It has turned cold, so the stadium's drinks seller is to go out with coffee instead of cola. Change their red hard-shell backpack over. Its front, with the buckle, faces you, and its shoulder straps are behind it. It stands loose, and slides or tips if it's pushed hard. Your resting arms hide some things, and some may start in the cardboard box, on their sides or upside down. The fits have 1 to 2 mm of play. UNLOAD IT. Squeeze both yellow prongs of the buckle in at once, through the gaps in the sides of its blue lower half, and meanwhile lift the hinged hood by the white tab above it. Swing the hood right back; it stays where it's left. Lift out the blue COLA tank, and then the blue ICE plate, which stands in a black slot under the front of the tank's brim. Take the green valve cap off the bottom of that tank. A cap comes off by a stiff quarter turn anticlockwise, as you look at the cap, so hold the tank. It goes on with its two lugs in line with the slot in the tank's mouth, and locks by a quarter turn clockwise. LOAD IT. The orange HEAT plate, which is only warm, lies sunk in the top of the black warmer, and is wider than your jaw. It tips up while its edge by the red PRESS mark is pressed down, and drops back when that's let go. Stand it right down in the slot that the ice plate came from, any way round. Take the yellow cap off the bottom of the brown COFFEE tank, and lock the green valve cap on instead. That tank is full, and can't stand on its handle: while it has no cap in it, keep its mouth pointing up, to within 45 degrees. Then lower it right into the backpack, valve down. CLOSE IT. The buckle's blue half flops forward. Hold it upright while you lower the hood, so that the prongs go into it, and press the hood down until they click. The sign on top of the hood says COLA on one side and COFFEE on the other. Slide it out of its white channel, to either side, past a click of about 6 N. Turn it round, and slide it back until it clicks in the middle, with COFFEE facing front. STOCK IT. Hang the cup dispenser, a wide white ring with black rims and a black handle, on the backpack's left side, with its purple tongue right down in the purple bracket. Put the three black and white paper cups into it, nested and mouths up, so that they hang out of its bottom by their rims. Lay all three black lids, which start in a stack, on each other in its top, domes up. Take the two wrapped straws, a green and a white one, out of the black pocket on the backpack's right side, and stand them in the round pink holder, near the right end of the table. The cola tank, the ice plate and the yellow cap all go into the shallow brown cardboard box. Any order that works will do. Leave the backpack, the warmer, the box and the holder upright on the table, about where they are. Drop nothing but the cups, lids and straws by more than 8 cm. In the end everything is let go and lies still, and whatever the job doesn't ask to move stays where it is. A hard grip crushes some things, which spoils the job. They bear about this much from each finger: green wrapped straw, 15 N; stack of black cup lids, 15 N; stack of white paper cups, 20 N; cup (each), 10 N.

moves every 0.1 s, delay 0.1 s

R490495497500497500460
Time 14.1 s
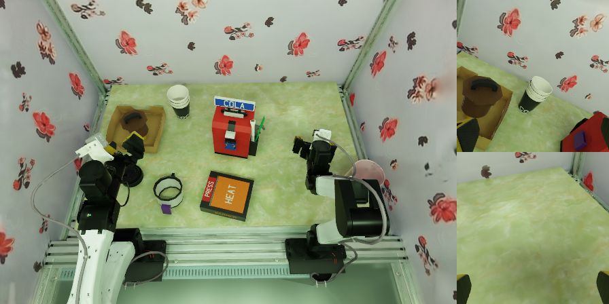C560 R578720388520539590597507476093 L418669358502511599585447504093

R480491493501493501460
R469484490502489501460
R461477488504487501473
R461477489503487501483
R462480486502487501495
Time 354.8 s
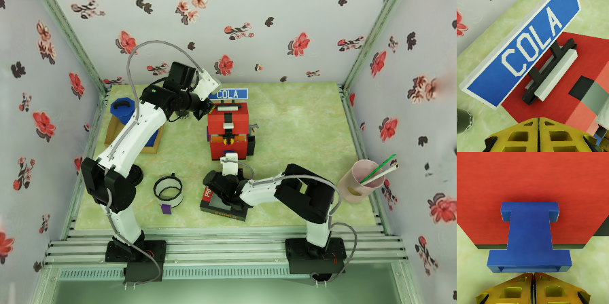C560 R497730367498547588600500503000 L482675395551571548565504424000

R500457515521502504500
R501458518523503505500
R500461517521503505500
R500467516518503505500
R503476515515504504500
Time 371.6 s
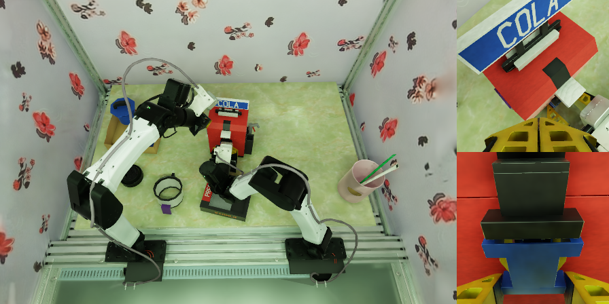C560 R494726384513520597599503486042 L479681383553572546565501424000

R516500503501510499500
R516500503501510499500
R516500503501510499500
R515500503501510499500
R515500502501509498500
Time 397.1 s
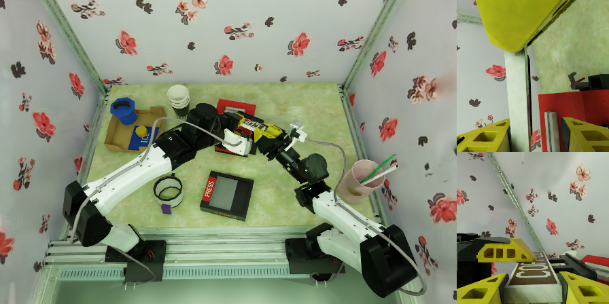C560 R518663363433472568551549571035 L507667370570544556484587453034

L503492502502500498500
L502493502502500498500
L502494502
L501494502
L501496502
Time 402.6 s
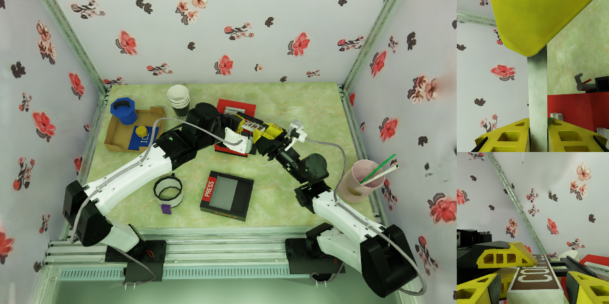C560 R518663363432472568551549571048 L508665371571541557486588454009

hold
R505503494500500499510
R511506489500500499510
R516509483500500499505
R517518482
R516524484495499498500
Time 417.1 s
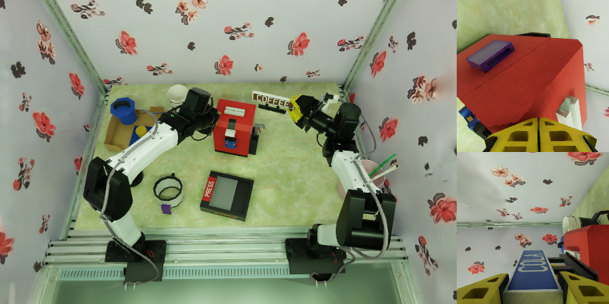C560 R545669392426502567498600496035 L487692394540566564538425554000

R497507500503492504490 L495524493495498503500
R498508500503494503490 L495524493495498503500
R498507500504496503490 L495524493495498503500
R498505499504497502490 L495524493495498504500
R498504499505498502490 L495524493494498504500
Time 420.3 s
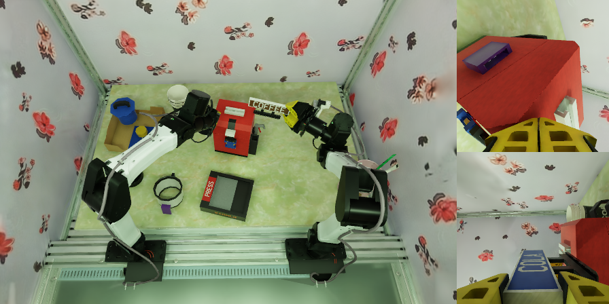C560 R542678393421495561492600498035 L487692394539564566536423553000

R492506500 L495523493493500505500
R493504500 L495523493493500505500
R493505502 L495523493493500505500
R494505502 L495523493493500505500
R494505504 L495523493493500505500
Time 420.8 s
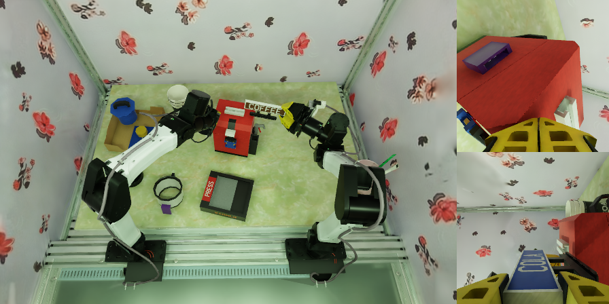C560 R539679392419495559493600499035 L487692394539564566536423553000

R494505505 L495523493493500505500
R495505506 L495523493493500505500
R498504505 L495523493493500505500
R501503505500503500490 L495523493493500505500
R502503505500503500490 L495523493493500505500
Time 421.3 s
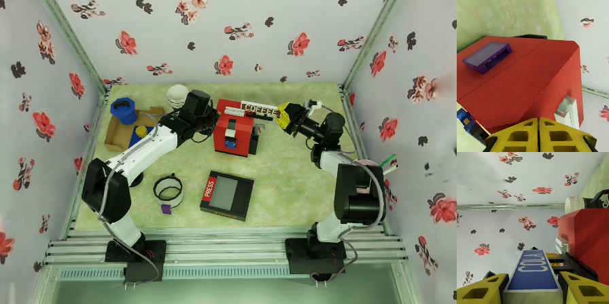C560 R537679392419495558493600499035 L487692394539564566536423553000

R502503505500503500490 L495523493493500505500
R502502504500503501490 L495523493493500505500
R502501503 L495523493493500505500
R501500502 L495523493493500505500
L495523493493500505500
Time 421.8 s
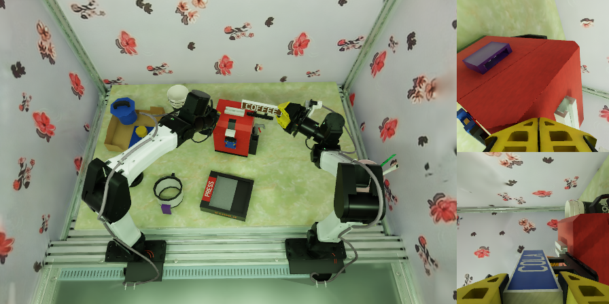C560 R537679393421494560493600500035 L487692394539564566536423553000

R500502500 L495523493493500505500
R499502499 L495523493493500505500
R499502499 L495523493493500505500
R499502499 L495523493493500505500
R500503499 L495523493493500505500
R500502499 L495523493493500505500
L495523493493500505500
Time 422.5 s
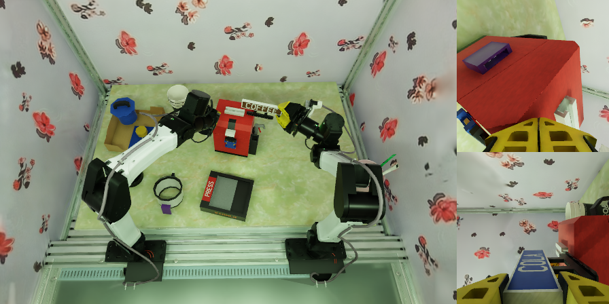C560 R537680393421494561493600500035 L487692394539564566536423553000

L495523493493500505500
L495523493493500505500
R497501500 L495523493493500505500
R495501501 L495523493493500505500
R492501502 L495523493493500505500
R492500503 L495523493493500505500
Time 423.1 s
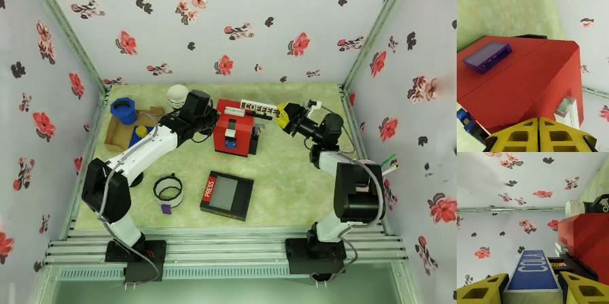C560 R535680393420494560492600499035 L487692394539564566536423553000

R493500504 L495523493493500505500
R493500504 L495523493493500505500
R494500504 L495523493493500505500
R496500503 L495523493493500505500
R498500502 L495523493493500505500
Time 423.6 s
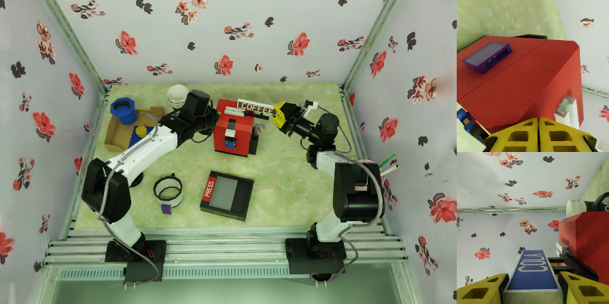C560 R533680394421494561492600499035 L487692394539564566536423553000

R499500502 L495523493493500505500
R499500502 L495523493493500505500
R499500502 L495523493493500505500
R499500502 L495523493493500505500
R499500502 L495523493493500505500
R499500502 L495523493493500505500
R499500502 L495523493493500505500
L495523493493500505500
L495523493493500505500
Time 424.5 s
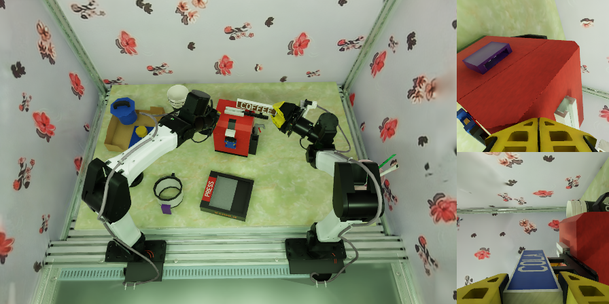C560 R533680394421494560492600499035 L487692394539564566536423553000

L495523493493500505500
L495523493493500505500
L495523493493500505500
R499500500 L495523493493500505500
R497499500500501498490 L495523493493500505500
R494498501 L495523493493500505500
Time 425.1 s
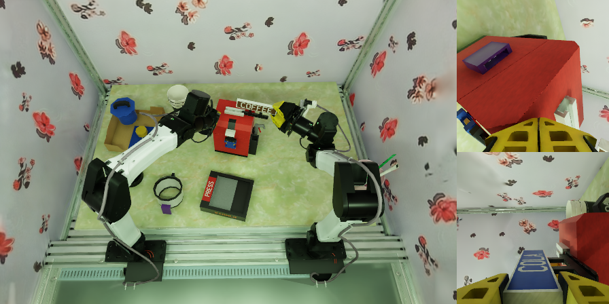C560 R532680395420495560493600499035 L487692394539564566536423553000

R491498502500501497490 L495523493493500505500
R489498502500501497490 L495523493493500505500
R489498502499502497490 L495523493493500505500
R486499503499502497490 L495523493493500505500
R484499503499502498490 L495523493493500505500
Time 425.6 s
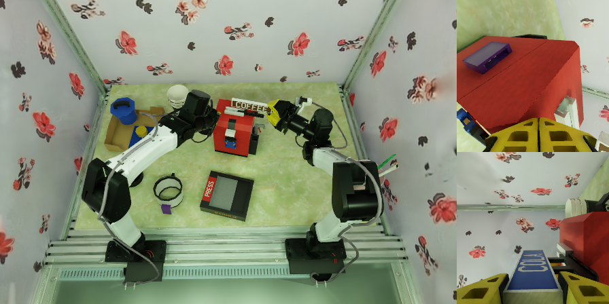C560 R528679396420496559496600500035 L487692394539564566536423553000

R482500504499502498490 L495523493493500505500
R482500504498502499490 L495523493493500505500
R482501505 L495523493493500505500
R483502505 L495523493493500504500
R486502505 L495523493493500504500
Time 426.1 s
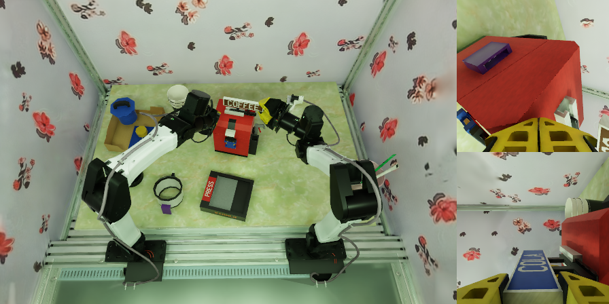C560 R520678397420498560498600500035 L487692394539564566536423553000

R491502503 L495524493492500505500
R493503503 L495523493492500505500
R493503503 L495523493492500505500
R492503503 L495523493493500505500
R491503503 L496523493493500505500
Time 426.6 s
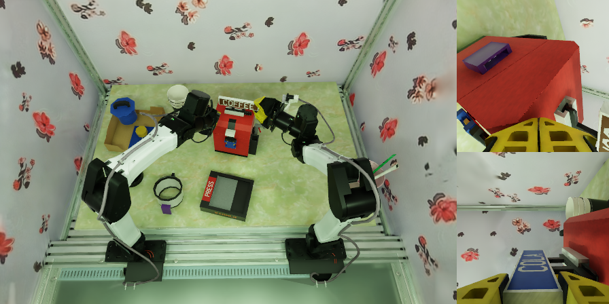C560 R517678398420499560498600500035 L487692394539564566536423553000

R491503504 L495523493493500505500
R492503503 L495523493492500505500
R495503503 L495523493492500505500
R498504502 L495523493492500505500
R500503502 L495523493493500505500
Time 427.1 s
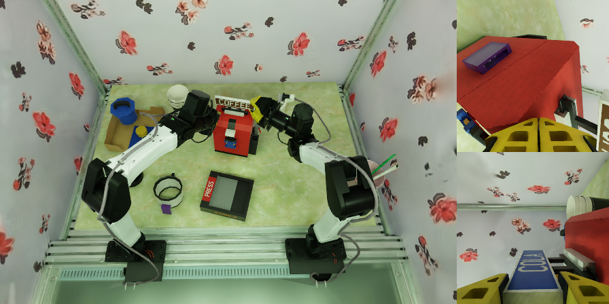C560 R514678398420499560498600500035 L487692394539564566536423553000

R501503502 L496522493493500504500
R501503502 L495523493493500505500
R501503502 L495523493492500505500
R501503502 L495523493492500505500
R501503501 L495523493492500505500
R501502501 L495523493493500505500
R501503501 L496523493493500505500
R500501501500501500490 L496523493493500505500
R500500500 L495523493492500505500
R500500500500500500514 L495523493492500505500
R500500500500500500514 L495523493492500505500
R500499500500500500510 L495523493493500505500
R500496498 L496523493493500504500
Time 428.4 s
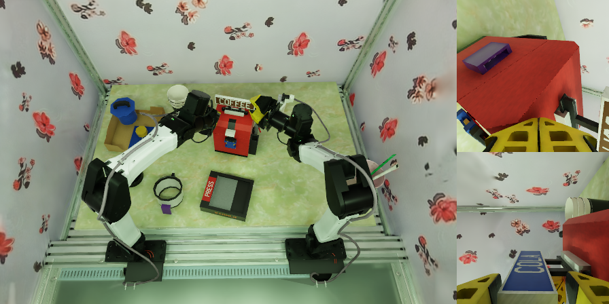C560 R514679399421499561498600499047 L487692394539564566536423553000

R499497498 L495523493493500505500
R500496498 L495523493492500505500
R500497498 L495523493492500505500
R500497498 L495523493492500505500
R500497498 L496523493493500504500
R499497498 L496522493493500504500
R499497498 L495523493492500505500
R500497498 L495523493492500505500
R500497498 L495523493492500505500
R500497498 L495523493493500505500
R500497498 L496522493493500504500
R500497498 L496523493493500504500
R500497498 L495523493492500505500
R500497498 L495523493492500505500
R500497498 L495523493492500505500
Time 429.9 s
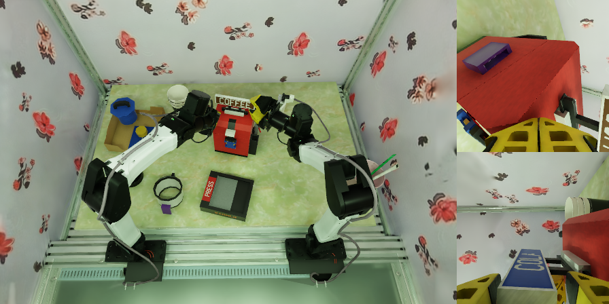C560 R514679399421500561498600498047 L487692394539564566536423553000

R500497499 L495523493493500505500
R499497499 L496523493493500504500
R499497499 L495523493493500504500
R500497499 L495523493492500505500
R500497499 L495523493492500505500
R500497499 L495523493492500505500
R500498499 L495523493493500505500
R500497499 L496522493493500504500
R500498500 L495523493492500505500
L495523493492500505500
L495523493492500505500
L496523493493500505500
R509499493 L495514493494500504500
R518499487 L494506492495500503500
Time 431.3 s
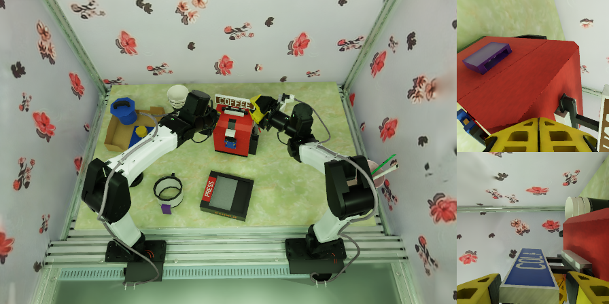C560 R514679398421499561498600498047 L487692394539564566536423553000

R524499480 L493492490496500502500
R529500479 L493476489499500501500
R520502485 L493476490
R520505483500498500513 L489463489501504502500
R522507481499498500513 L486449491504508503500
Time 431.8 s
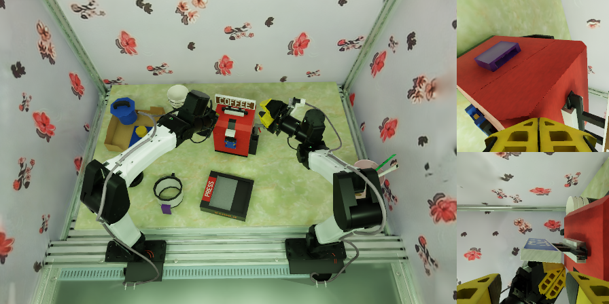C560 R523677392421498561498600500053 L485692391537568563538427556000

R519507484499498500507 L489449493506508502500
R511503490 L484453494509514503500
R502503495 L479463492509519505500
R501506497 L474474491509523508500
R502505498 L474481488509526510500
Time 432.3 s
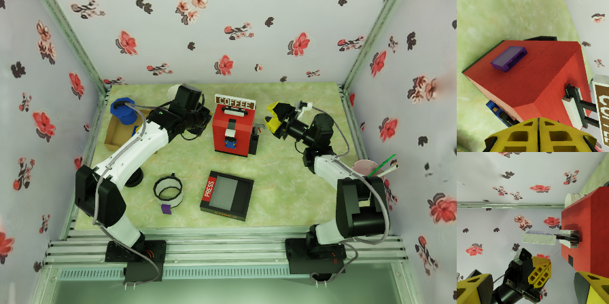C560 R527677388420498560498600500060 L476687389537572559552431551000

R502506498 L476488484509529510532
R502505499 L478494482508530510532
R502504500 L478496481508531509521
R501502501 L479496481509531509500
L479496479510532508500
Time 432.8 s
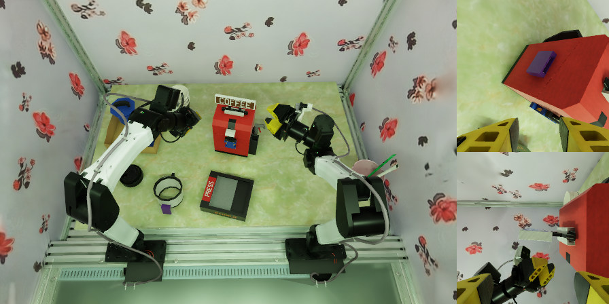C560 R528678388420498560498600501060 L463693384541578548576442530032

R500502501 L480496478511532507500
R500503501 L480497478511532506500
R500503501 L480498478512532505500
R500503501 L480499478512533505500
R500503501 L480499477512533505500
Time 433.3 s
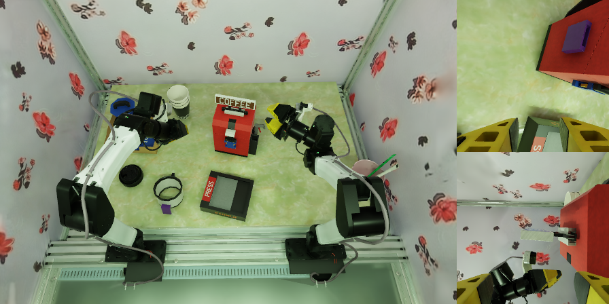C560 R528678388420498560498600501060 L451700376545582537587451502032

R500502501 L481499477513533504500
R500502501 L482500476513533504500
R500502501 L482500475513533503500
R500502501 L482499476514533503500
R500502501 L482498476514532502500
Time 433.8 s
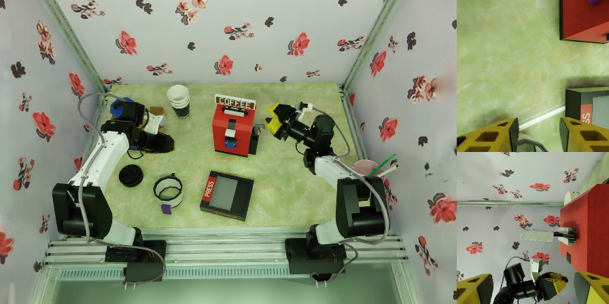C560 R528678388420498560498600500060 L441707369547584527588460474032

R500502501 L483498476515532502500
R500502501 L484497476515532501500
L486497476515532501500
L487496476515532500500
L489496476515532499500
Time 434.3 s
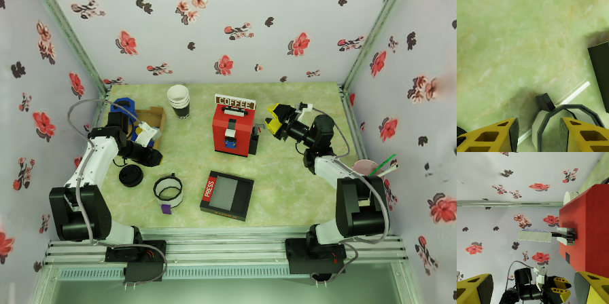C560 R528678388420498560498600500060 L431713361548586520577470444032

L491498477515532497500
L494499477515532496500
L501505481513530494500
L507508485511526492500
L511509489509522491500
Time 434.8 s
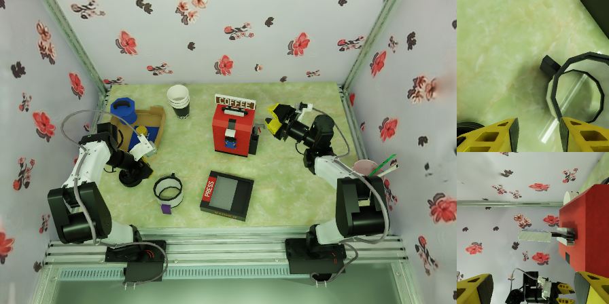C560 R528678388420498560498600500060 L426718353551585513554480419032

L513508495507515491500
L514505502506509491500
L514501507506505492500
L514499510506504492500
L514499510506503493500
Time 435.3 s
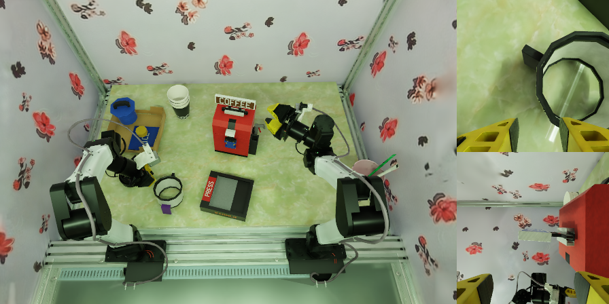C560 R528678388420498560498600500060 L428724350554584507545479413032

L515499509505503493500
L515499508505502493500
L514499508504501492500
L513496508504501492500
L511494508503500492500
